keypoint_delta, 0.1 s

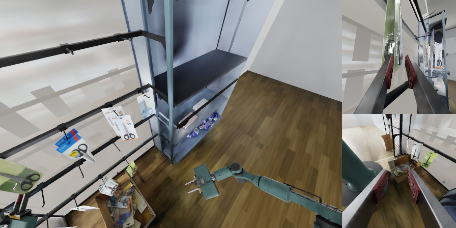R 98 763 141, -85 48 -23, -26 0 97, 30. L -613 582 79, 9 -50 86, 99 -4 -13, 16. Base. Camera 1383, 0 73 68, 100 0 0

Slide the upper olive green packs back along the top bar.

R500500500499500504501500495 L500505505496490495505490494 B500500500
